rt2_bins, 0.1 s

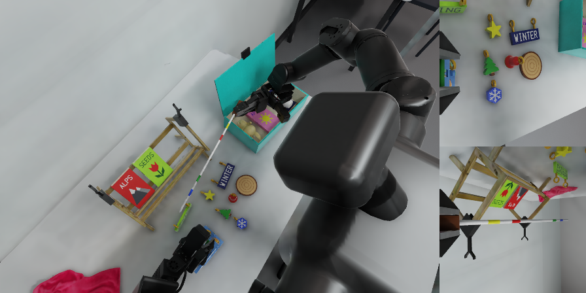R 391 -277 198, 43 90 0, 0 0 100, 18. L 214 169 160, -5 -65 -76, -100 9 -1, 32. Camera 135 202 989, 26 -35 -90, -81 -58 0

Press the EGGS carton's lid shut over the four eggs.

0 128 128 128 128 128 128 255 129 138 128 113 128 129 187
